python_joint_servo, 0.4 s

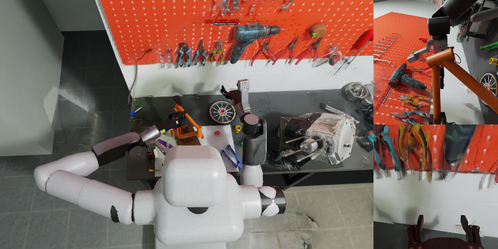R joints 11 8 3 -117 7 51 8, 572 -215 241, 96 15 -25, 15 -99 -2, 70. L joints -80 68 112 -121 10 -7 26, 405 22 269, 52 -85 5, -15 -15 -98, 14. Camera -117 42 1152, 47 -3 -88, -5 -100 1
right.servo_j([0.184, 0.145, 0.059, -2.038, 0.128, 0.896, 0.143])
right.gripper.move(0.070)
left.servo_j([-1.401, 1.185, 1.949, -2.109, 0.182, -0.121, 0.448])
left.gripper.move(0.014)

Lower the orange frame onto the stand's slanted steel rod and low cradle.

left.servo_j([-1.327, 1.116, 1.961, -2.039, 0.326, -0.176, 0.662])
left.gripper.move(0.000)
